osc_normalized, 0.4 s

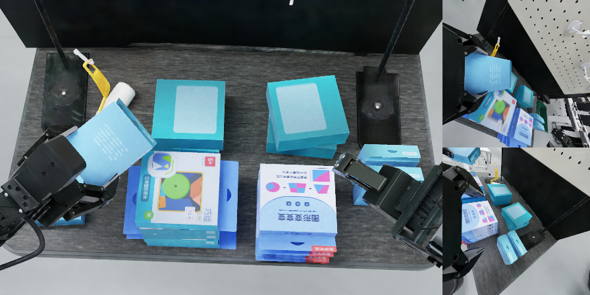R 456 -166 174, 55 30 -78, -32 -78 -53, 106. L 480 215 195, 71 -42 -56, -67 -66 -35, 85. Camera 163 29 907, 42 1 -91, 2 -100 0

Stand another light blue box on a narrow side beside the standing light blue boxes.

[0.003, 0.121, 0.097, 0.278, 0.112, -0.115, -0.99, 0.020, -0.234, 0.089, 0.114, -0.132, -0.260, -0.34]
